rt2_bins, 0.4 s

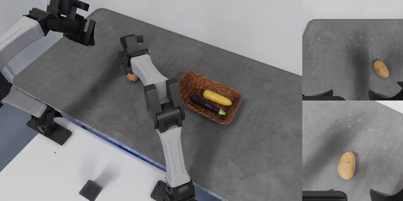R 379 96 115, 57 38 -73, 59 -81 3, 74. L 332 307 242, 74 1 -67, 0 -100 -2, 74. Camera -221 -313 895, 52 28 -81, 48 -88 0

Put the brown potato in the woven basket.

0 126 142 127 132 127 119 0 128 128 128 128 128 128 0
